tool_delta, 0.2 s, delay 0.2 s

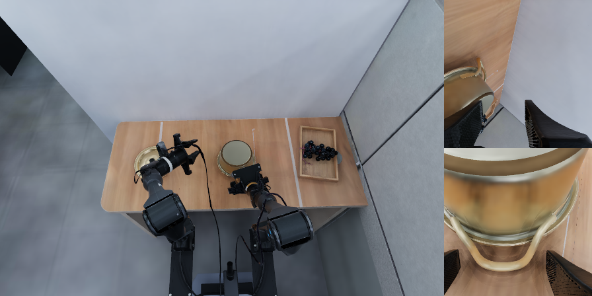R 66 1014 416, -18 78 60, 96 0 30, 84. L -127 877 503, 59 39 70, -22 -76 61, 43. Camera 1037, -2 87 49, 100 2 0

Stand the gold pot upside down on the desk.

R519499444500502500501 L500500500500500500501
